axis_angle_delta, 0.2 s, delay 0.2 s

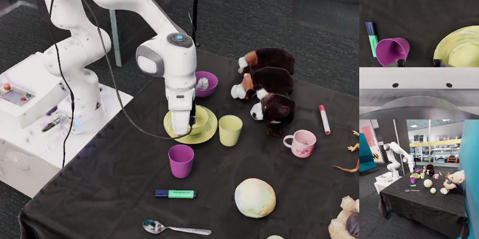R 464 -89 132, 7 -10 -99, -48 87 -12, 53. Camera 904 -864 982, -37 64 -68, 87 50 0

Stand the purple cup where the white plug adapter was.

position: 1.9 -3.2 -1.7; rotation: 0.02 0.39 0.92 1.5; gripper: 5.4
